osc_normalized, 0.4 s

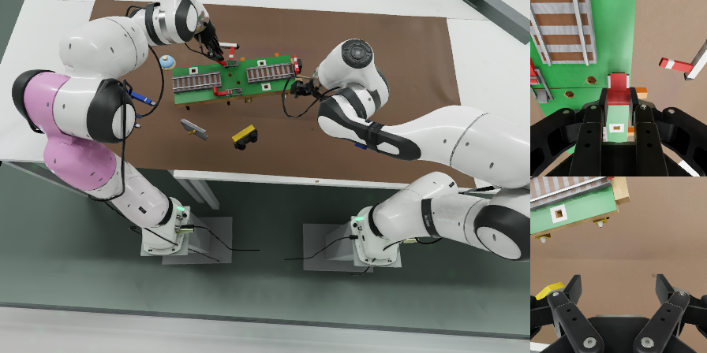R 354 -105 194, 29 18 -94, 0 -98 -18, 82. L 545 212 142, 7 -29 -96, 98 20 2, 25. Camera -195 18 1042, 30 1 -95, 5 -100 1

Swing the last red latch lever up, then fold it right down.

[0.000, 0.000, 0.000, 0.000, 0.000, 0.000, -0.88, 0.024, -0.106, -0.002, 0.005, -0.001, 0.003, 0.99]
